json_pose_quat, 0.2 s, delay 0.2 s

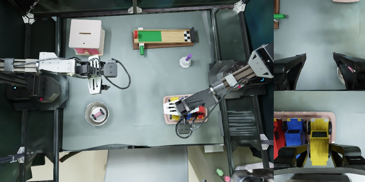R -137 -167 86, 1 0 -100, 0 100 0, 36. L -3 140 192, 0 -43 -91, -100 0 0, 58. Camera -213 25 1029, 18 -1 -98, -6 -100 0
{"right": {"position": [-0.137, -0.167, 0.086], "rotation": [0.003, -0.002, 1.000, 0.001], "gripper": 0.036}, "left": {"position": [-0.003, 0.140, 0.192], "rotation": [0.155, 0.691, -0.689, 0.154], "gripper": 0.058}}

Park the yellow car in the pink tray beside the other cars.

{"right": {"position": [-0.135, -0.167, 0.066], "rotation": [0.014, -0.009, 1.000, 0.000], "gripper": 0.000}, "left": {"rotation": [0.154, 0.691, -0.690, 0.153], "gripper": 0.059}}
